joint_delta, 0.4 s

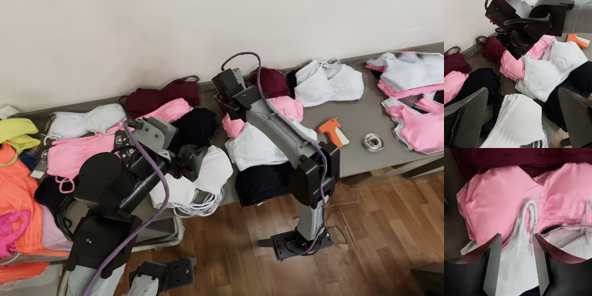R joints 22 117 109 -50 31 11, 476 -148 170, 62 -31 -73, -9 -94 32, 39. L joints -23 58 69 -18 24 2, 282 58 382, 68 -73 -11, -73 -68 1, 86. Camera 51 31 802, 42 -10 -90, -22 -97 0

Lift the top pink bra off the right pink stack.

R538583607415522528499 L500500500500500500501
